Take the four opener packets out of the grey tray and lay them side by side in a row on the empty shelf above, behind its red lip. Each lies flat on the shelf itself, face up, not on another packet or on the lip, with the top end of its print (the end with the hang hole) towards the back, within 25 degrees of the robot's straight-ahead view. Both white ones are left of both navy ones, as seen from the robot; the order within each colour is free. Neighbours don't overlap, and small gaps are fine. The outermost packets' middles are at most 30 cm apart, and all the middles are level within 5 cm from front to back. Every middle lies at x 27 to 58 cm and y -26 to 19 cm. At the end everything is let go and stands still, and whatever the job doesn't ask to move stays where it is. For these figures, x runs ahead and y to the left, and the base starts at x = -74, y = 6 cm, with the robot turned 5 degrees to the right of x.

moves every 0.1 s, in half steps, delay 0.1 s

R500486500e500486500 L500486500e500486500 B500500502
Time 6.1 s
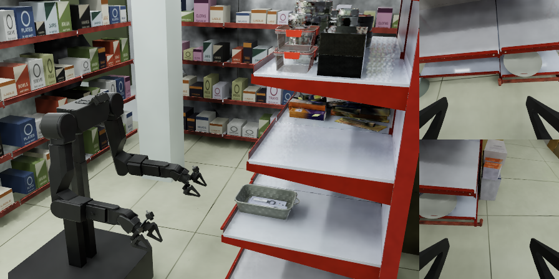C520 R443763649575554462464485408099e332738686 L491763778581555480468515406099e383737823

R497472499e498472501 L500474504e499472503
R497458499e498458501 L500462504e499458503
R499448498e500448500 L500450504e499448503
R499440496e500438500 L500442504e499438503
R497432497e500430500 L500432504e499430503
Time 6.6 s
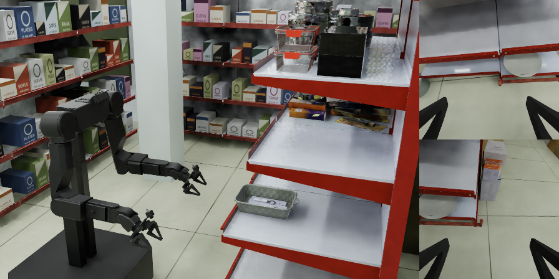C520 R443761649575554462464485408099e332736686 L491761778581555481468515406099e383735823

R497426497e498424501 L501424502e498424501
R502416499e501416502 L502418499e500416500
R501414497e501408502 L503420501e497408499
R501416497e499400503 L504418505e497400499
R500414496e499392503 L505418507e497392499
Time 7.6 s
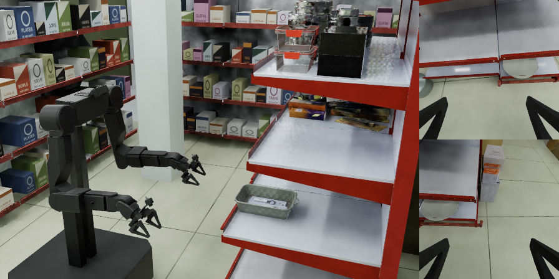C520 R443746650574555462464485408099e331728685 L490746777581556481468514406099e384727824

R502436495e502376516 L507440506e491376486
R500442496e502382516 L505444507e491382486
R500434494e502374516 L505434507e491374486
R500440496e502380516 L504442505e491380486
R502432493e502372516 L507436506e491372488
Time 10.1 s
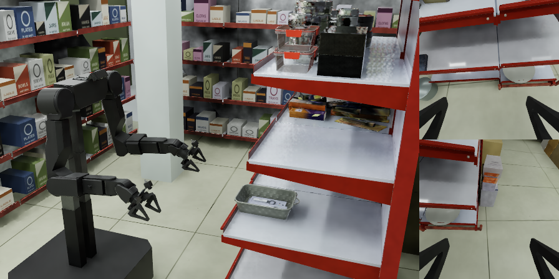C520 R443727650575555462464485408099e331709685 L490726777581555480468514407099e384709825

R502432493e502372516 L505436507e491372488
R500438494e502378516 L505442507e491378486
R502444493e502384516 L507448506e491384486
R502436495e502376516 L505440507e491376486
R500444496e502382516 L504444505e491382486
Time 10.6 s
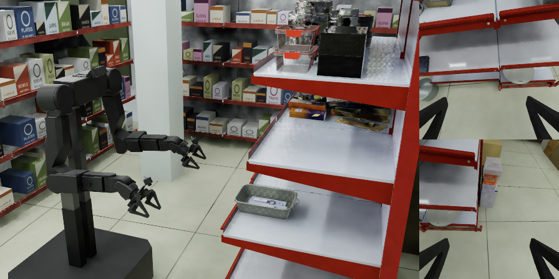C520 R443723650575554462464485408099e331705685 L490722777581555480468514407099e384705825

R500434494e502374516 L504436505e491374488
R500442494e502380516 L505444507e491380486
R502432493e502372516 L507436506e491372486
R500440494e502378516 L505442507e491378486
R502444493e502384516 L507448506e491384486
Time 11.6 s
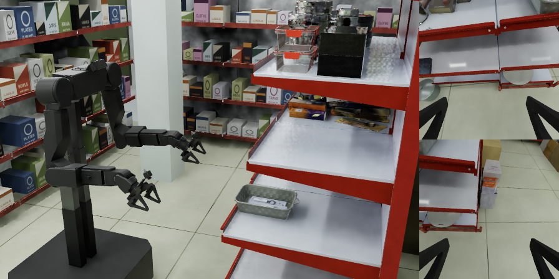C520 R443716650575554462464485408099e331698685 L490715777581555480468514407099e384697825

R500456496e502396516 L505458507e491396488
R499462496e504402516 L502466506e491402488
R496468495e501408515 L502468506e491408488
R495468493e500412513 L501468508e492414490
R497468497e502418512 L500466506e492420490
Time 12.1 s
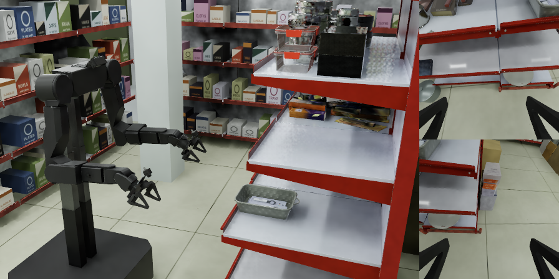C520 R443713649576553462464485408099e331694685 L491713777581555480467514407099e384694825

R499468498e502424512 L500466504e492426490
R501468502e502430512 L500468500e494432489
R501468504e502436512 L499468498e494436489
R502466506e502442510 L499468498e495442491
R501466502e500448506 L500466500e496448495
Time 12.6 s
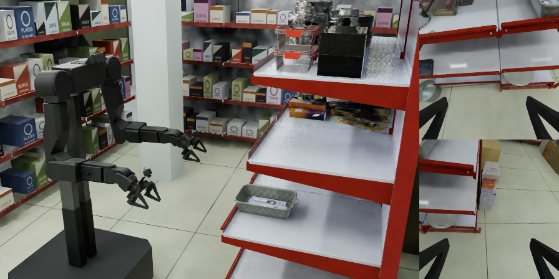C520 R443713649575554462464485408099e331690686 L491713778582555481468515406099e383690824

R499466498e500452504 L498466501e497452497
R500468500e499458503 L500466500e499458498
R501468502e501464502 L502468499e499464498
R501474502e501470502 L500474500e499470498
R501478502e501476502 L500480500e499476498
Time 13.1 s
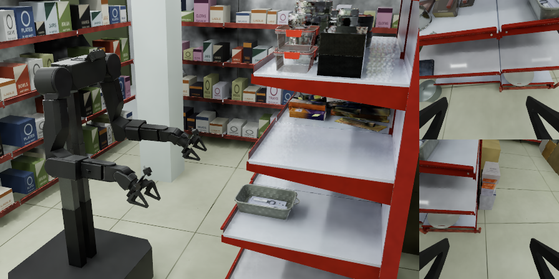C520 R443711649575554462464485408099e332687686 L491711778581555481468515406099e383687823

R501484502e501482502 L499484498e499482498
R503490501 L501490497
R503494501 L501494497
R503496501
R503496501
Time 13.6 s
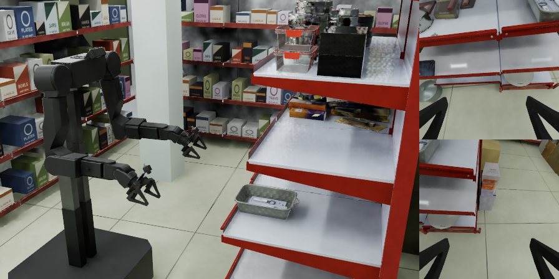C520 R443709649575554462464485408099e332685686 L491709778581555481468515406099e383684823

R503496501
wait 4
B504498500
B508495500
B513493501
B516490501
B517489500
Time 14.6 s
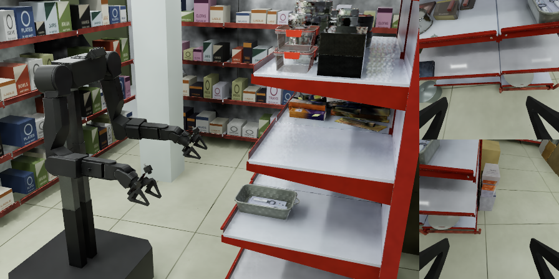C520 R445709648575554462464485408099e333685685 L492709777582554481468515406099e384684822

B518489500
B518489500
B518489500
B517489500
B517489500
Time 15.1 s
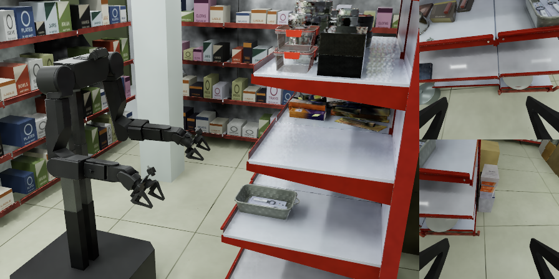C520 R449709643575554462464485408099e337685680 L496709772582554481468515406099e388684817

B517489500
B517489500
B518489500
B518489500
B518489500
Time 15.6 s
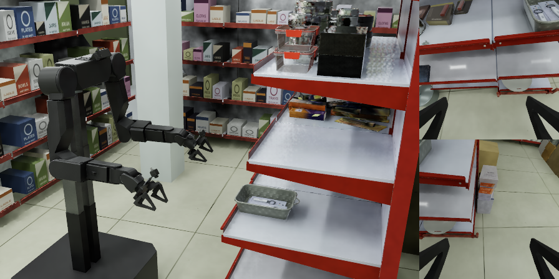C520 R452709638575554462464485408099e340685675 L500709767582554481468515406099e392684812

B518489500
B518489500
B518489500
B517489500
B517489500
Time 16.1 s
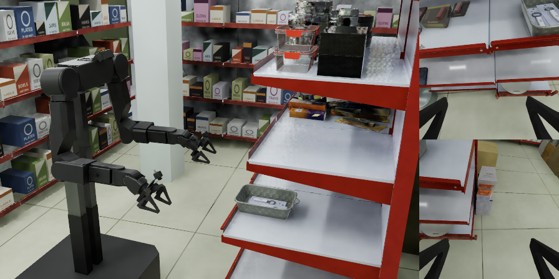C520 R456709633575554462464485408099e344685670 L504709762582554481468515406099e396684808

B517489500
B517489500
B518489500
B518489500
B518489500
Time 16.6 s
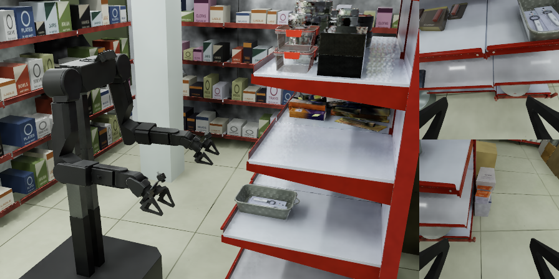C520 R460709629575554462464485408099e348685666 L508709757582554481468515406099e400684803

B518489500
B518489500
B518489500
B517489500
B517489500
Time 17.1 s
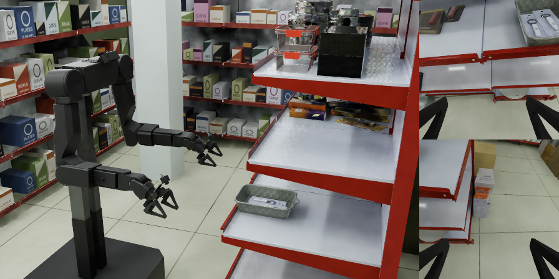C520 R464709624575554462464485408099e352685661 L512709752582554481468515406099e404684798

B517489500
B517489500
B518489500
B518489500
B518489500
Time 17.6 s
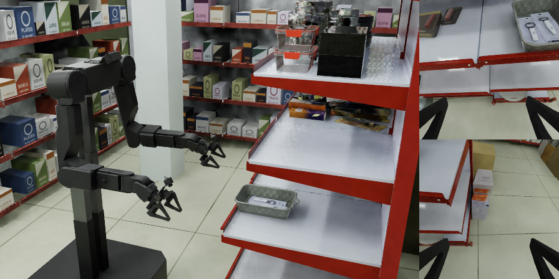C520 R468709619575554462464485408099e356685656 L516709748582554481468515406099e407684793

B518489500
B518489500
B518489500
B517489500
B517489500
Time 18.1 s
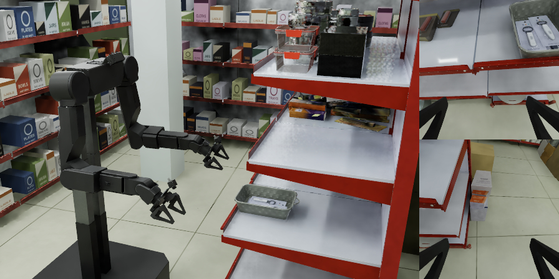C520 R472709614575554462464485408099e360685651 L520709743582554481468515406099e411684788

B517489500
B517489500
B518489500
B518489500
B518489500
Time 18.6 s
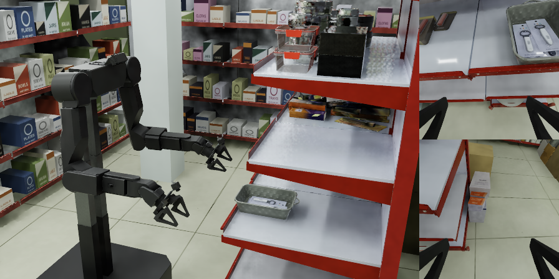C520 R476709609575554462464485408099e364685646 L523709738582554481468515406099e415684783

B518489500
B518489500
B518489500
B517489500
B517489500
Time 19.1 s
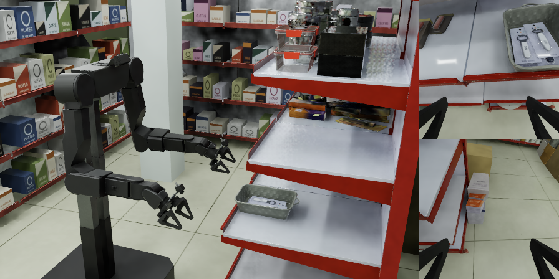C520 R480709604575554462464485408099e368685641 L527709733582554481468515406099e419684778

B517489500
B517489500
B518489500
B518489500
B518489500
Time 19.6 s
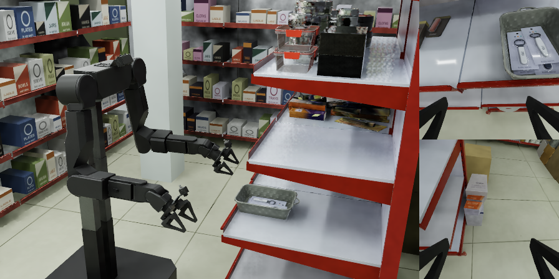C520 R483709599575554462464485408099e372685636 L531709728582554481468515406099e423684773

B518489500
B518489500
B518489500
B517489500
B517489500
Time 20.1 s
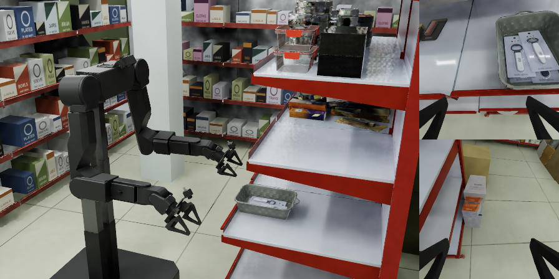C520 R487709594575554462464485408099e376685632 L535709723582554481468515406099e427684769

B517489500
B517490500
B518489500
B518489500
B518489500
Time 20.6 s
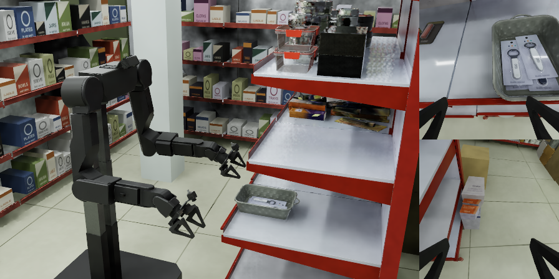C520 R491709590575554462464485408099e379685627 L539709718582554481468515406099e431684764

B518489501
B518489500
B513492500
B509494500
B505497500
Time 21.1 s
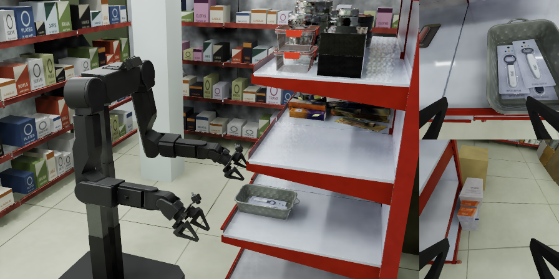C520 R495709585575554462464485408099e383685622 L543709714582554481468515406099e434684759

hold
hold
hold
hold
L511502472500498511484
L524508444499496522484
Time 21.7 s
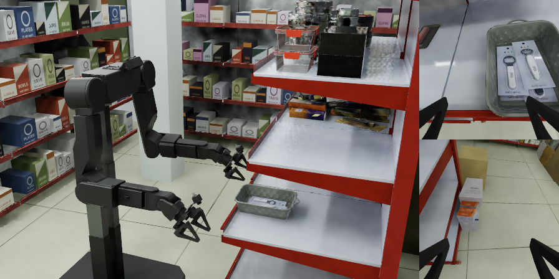C520 R495709585575554462464485408099e384685622 L543709713581556481468515406095e437684757

L545502398496494529467
L553504372495494538476
L550522369496496540473
L546538381497496537487
L528556415499498532494
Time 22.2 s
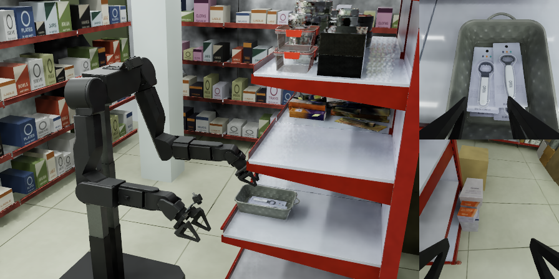C520 R496709585575554462464485408099e384685622 L554711691563576485472504404047e455681738

L515560437499500526500
L502540471500500517500
L491526488500500511500
L493506494
L495502493
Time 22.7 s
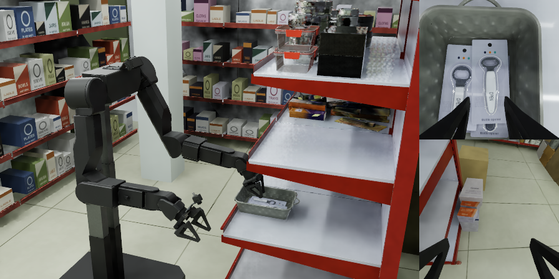C520 R496709585575554462464485408099e384685622 L558719681552584486471502404043e466674728

L497498492
L495500493
L498500494
L498498494e504496505
hold
hold
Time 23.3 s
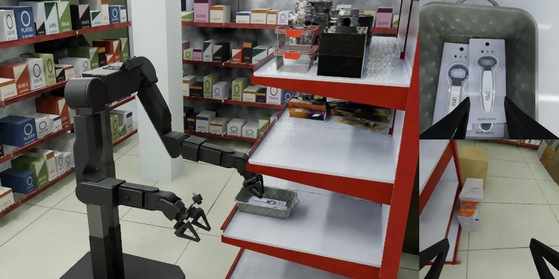C520 R496709585575554462464485408099e384685622 L557720680551585484472499404043e466674727

L503500508
L503500508
L503498508
L518518502
L533536498
L523554498
L511556500
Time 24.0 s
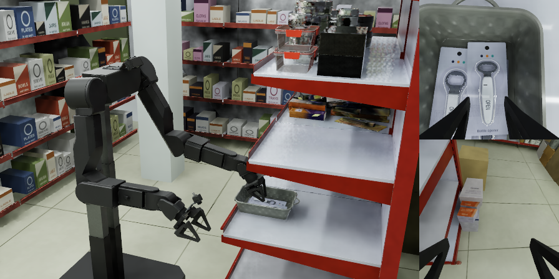C520 R496709585575554462464485408099e384685622 L561724679553583485471501404043e469672727

L495554504500498506500
L489546506501498508500
L498518501
L503500497
hold
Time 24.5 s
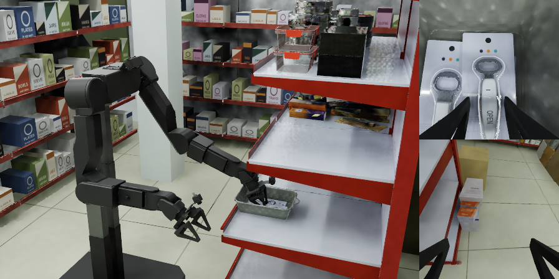C520 R496709585575554462464485408099e384685622 L561732679551585486471501404043e474668725

hold
hold
L499500498498498501467
L499500498498498501467
L499500496498500501479
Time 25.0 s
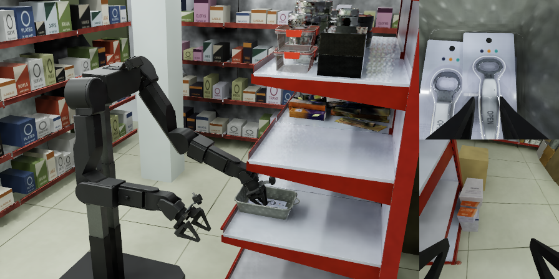C520 R496709585575554462464485408099e384685622 L562732679551585486472501404027e474668725

L497500499500500500487
L497500499500500500487
L497500499500500500487
L497484499
L499468498
L501434497
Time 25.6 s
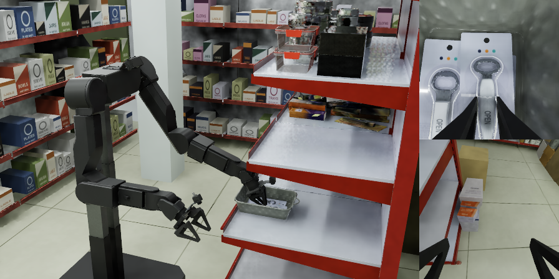C520 R496709585575554462464485408099e384685622 L561731679550586486472500404023e473669725

L500410500
L502408499498502490490
L500416500498502490490
L501448504501500491490
L504476505502500493490e499500515
